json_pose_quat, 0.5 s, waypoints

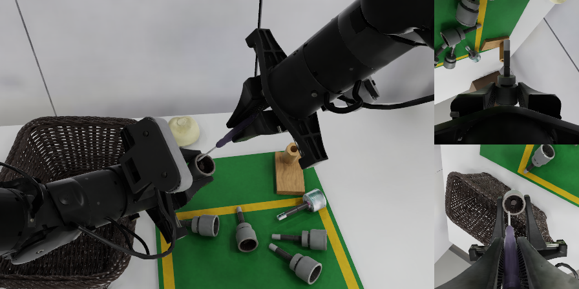R 352 -86 255, 31 51 -80, -85 -24 -48, 10. L 381 -34 162, 52 -76 -40, 82 32 47, 30. Camera 5 -9 583, 70 -10 -71, -14 -99 0
{"right": {"position": [0.352, -0.086, 0.255], "rotation": [0.313, -0.788, 0.530, 0.016], "gripper": 0.010}, "left": {"position": [0.381, -0.034, 0.162], "rotation": [0.536, 0.573, 0.609, -0.117], "gripper": 0.030}}

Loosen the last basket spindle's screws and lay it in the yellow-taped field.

{"right": {"position": [0.353, -0.085, 0.250], "rotation": [0.305, -0.791, 0.530, 0.022], "gripper": 0.000}, "left": {"position": [0.381, -0.033, 0.161], "rotation": [0.535, 0.573, 0.610, -0.116], "gripper": 0.000}}
